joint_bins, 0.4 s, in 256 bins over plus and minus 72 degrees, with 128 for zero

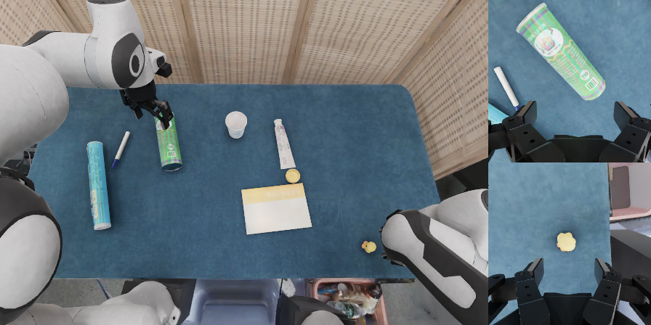R joints -10 -19 -17 -167 -8 141 26, 273 -375 116, -12 6 -99, -99 0 12, 58. L joints 13 10 -6 -121 2 116 -21, 500 321 189, -24 -2 -97, -29 -95 9, 85. Camera 170 14 861, 34 4 -94, 15 -99 2

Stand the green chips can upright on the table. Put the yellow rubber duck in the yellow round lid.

130 143 126 128 131 141 126 174 127 151 133 150 123 123 94 255
